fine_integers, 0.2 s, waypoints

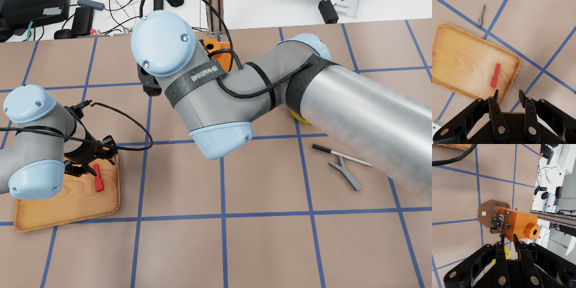R 572 20 284, 49 -10 -87, 87 4 49, 25. L 441 324 97, -2 0 -100, 54 -84 -1, 52. Camera 166 -19 798, 42 4 -91, -3 -100 -5
57153,2003,28390,18773,19089,3932,2454,44095,32438,9707,-30113,-8798,296,5242

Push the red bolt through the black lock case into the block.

57577,1958,28619,18053,20110,3353,2436,42641,34133,8513,-30506,-7335,324,5236
